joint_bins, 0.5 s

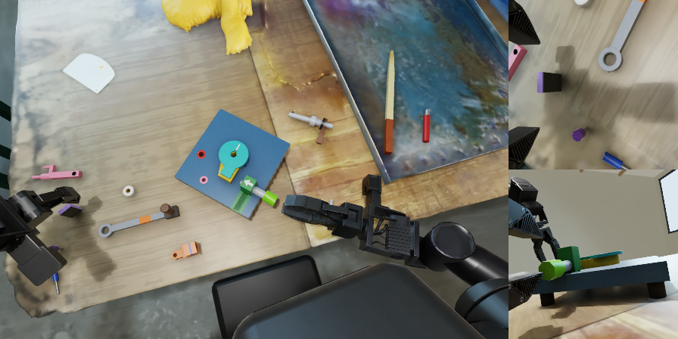R joints 38 -51 5 -127 -122 29 18, 269 -67 85, 49 87 1, -14 9 -99, 41. L joints 7 123 -14 -116 -18 -22 -39, 381 445 81, 24 14 -96, -48 88 1, 93. Camera 170 38 709, 31 -8 -95, -25 -97 0

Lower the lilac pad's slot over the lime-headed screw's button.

128 128 128 128 128 128 128 103 130 128 130 129 127 129 128 139
